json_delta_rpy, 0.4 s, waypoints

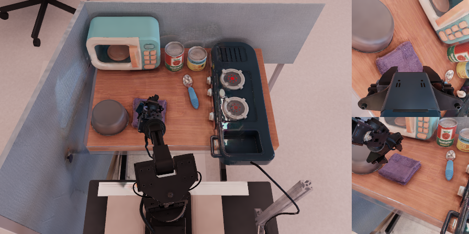R 273 58 93, 63 16 -76, 71 -52 48, 40. Camera -199 -7 891, 49 -2 -87, -1 -100 2

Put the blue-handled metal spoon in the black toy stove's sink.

{"arm": {"position": {"x": 48.0, "y": -76.0, "z": -8.9}, "rotation": {"roll": 3.8, "pitch": 15.6, "yaw": -20.0}}}
